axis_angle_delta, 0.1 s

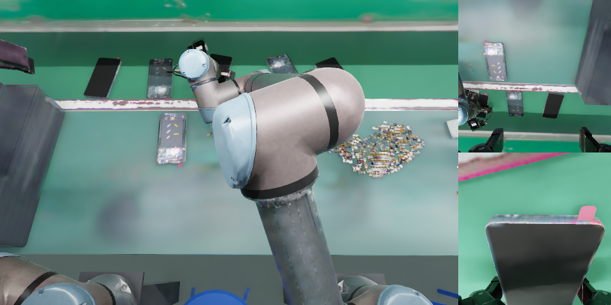R 742 56 5, 59 -13 -79, 22 97 0, 87. L 373 364 447, 49 0 -87, -3 100 -2, 87. Camera 73 0 780, 42 1 -91, 1 -100 -1

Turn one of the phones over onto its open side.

right position: 0.0 -0.1 0.8; rotation: -0.92 -0.15 -0.37 0.4; gripper: 7.0
left position: 0.5 -1.3 -1.7; rotation: -0.71 0.19 0.68 5.0
